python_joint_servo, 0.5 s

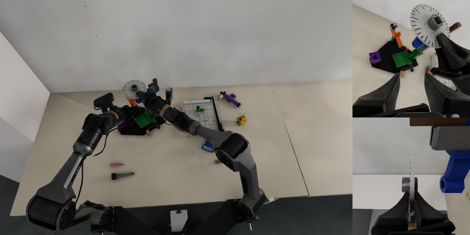R joints 41 117 -83 -16 -34 104, 446 127 267, 65 76 3, 1 4 -100, 6. L joints -22 75 -67 2 43 -37, 353 180 267, 64 -21 -74, 15 -91 38, 38. Camera -130 5 992, 53 -3 -85, -6 -100 0
right.servo_j([0.711, 2.041, -1.451, -0.274, -0.596, 1.820])
right.gripper.move(0.006)
left.servo_j([-0.377, 1.311, -1.161, 0.033, 0.744, -0.645])
left.gripper.move(0.038)

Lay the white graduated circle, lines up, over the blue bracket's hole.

right.servo_j([0.698, 2.065, -1.435, -0.300, -0.600, 1.818])
right.gripper.move(0.000)
left.servo_j([-0.378, 1.311, -1.173, 0.029, 0.731, -0.635])
